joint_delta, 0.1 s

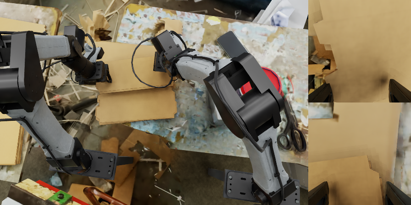R joints 42 134 82 -11 5 38, 393 57 79, 39 23 -89, 9 -97 -21, 60. L joints 11 117 56 -34 13 4, 294 289 79, -4 -24 -97, 13 -96 23, 61. Camera 51 -1 868, 22 10 -97, 14 -99 -7

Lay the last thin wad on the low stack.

R544418414568467518499 L509413415546538496499
